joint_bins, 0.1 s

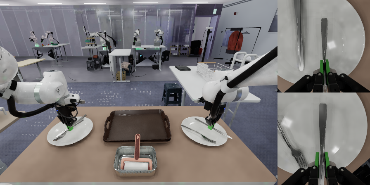R joints 19 0 -19 -134 -4 132 -29, 492 -418 55, 0 0 -100, 53 -85 0, 14. L joints 12 -5 -11 -139 -3 134 26, 470 415 58, 0 0 -100, -38 -93 0, 6. Camera -113 -2 573, 90 2 -44, 2 -100 -1

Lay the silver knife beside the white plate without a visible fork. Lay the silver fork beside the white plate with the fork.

125 129 126 129 130 129 132 0 131 130 131 129 128 129 128 1
